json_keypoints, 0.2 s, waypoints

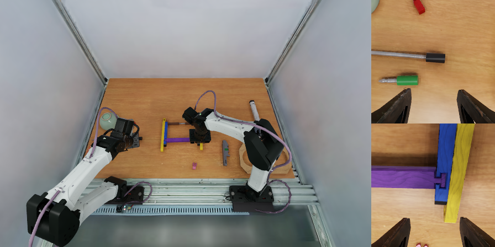R 251 -63 63, 4 3 -100, 5 -100 -3, 47. L 239 267 118, 51 5 -86, 10 -99 0, 46. Camera -107 4 858, 51 0 -86, 0 -100 0
{"right": {"points": [245.4, -66.9, 182.6, 249.1, -29.4, 63.8, 252.3, -96.7, 61.8]}, "left": {"points": [178.1, 260.7, 220.7, 242.7, 234.1, 117.8, 236.0, 299.9, 117.7]}}

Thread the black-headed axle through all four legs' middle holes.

{"right": {"points": [242.2, -57.3, 202.7, 247.6, -12.0, 86.7, 260.0, -78.3, 81.1]}, "left": {"points": [176.8, 301.2, 229.2, 236.9, 268.8, 125.1, 236.3, 334.9, 125.2]}}
